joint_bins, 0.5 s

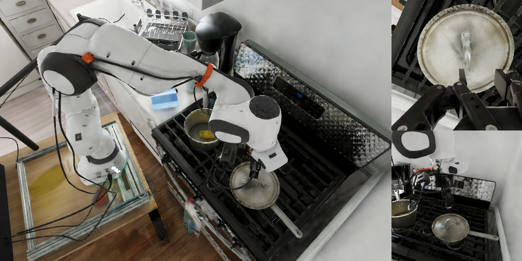R joints -12 9 -31 -112 6 129 1, 467 -420 232, 12 -9 -99, 72 69 2, 42. Camera 132 -601 976, 26 48 -84, 88 -47 0

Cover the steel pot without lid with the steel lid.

127 130 128 130 129 127 127 122
